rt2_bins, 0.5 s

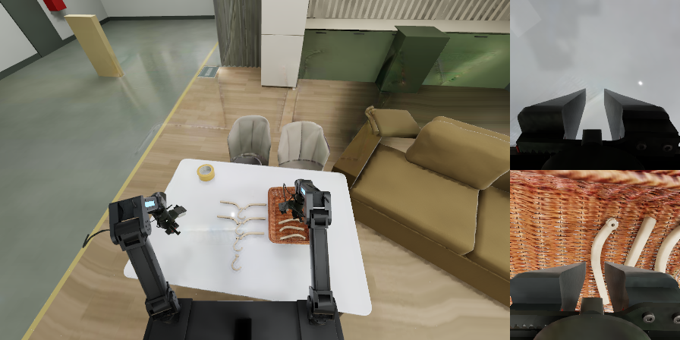R 458 -247 45, -10 12 -99, -99 -8 10, 21. L 335 374 119, -2 0 -100, 62 78 -1, 21. Camera -90 -53 1052, 66 2 -75, 1 -100 -1

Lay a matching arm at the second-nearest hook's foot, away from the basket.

0 127 128 128 128 128 128 195 128 128 128 128 128 128 191
